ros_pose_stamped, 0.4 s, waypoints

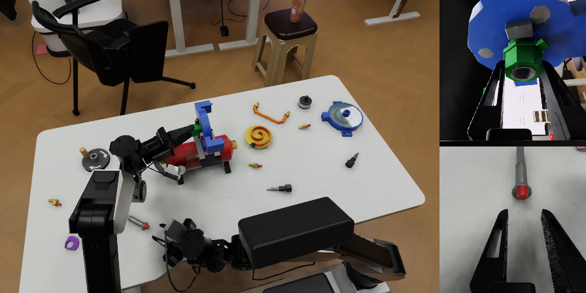R 231 195 39, 65 68 -32, 73 -69 2, 30. L 441 54 172, 23 -97 7, 22 -1 -97, 32. Camera -51 109 805, 55 -16 -82, -27 -96 0
right_pose: {position: {x: 0.2312, y: 0.1953, z: 0.0391}, orientation: {x: -0.744, y: -0.329, z: -0.537, w: 0.222}}
right_gripper: {position: 0.0304}
left_pose: {position: {x: 0.4410, y: 0.0539, z: 0.1715}, orientation: {x: -0.007, y: 0.683, z: -0.711, w: 0.164}}
left_gripper: {position: 0.0320}

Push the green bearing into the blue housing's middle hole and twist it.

right_pose: {position: {x: 0.2312, y: 0.1952, z: 0.0391}, orientation: {x: -0.744, y: -0.328, z: -0.537, w: 0.222}}
right_gripper: {position: 0.0300}
left_pose: {position: {x: 0.4411, y: 0.0441, z: 0.1715}, orientation: {x: -0.004, y: 0.684, z: -0.711, w: 0.165}}
left_gripper: {position: 0.0000}
